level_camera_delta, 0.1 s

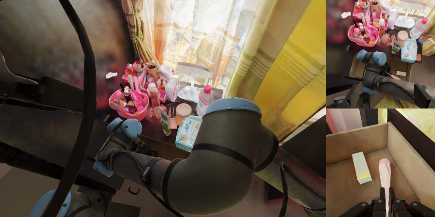R -107 773 187, 55 68 -49, -67 1 -75, 9. L -176 184 151, 9 91 42, 98 0 -20, 88. Camera 696, -8 81 59, 100 10 0

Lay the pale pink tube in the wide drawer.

R501502501500499500516 L500500500500500500500
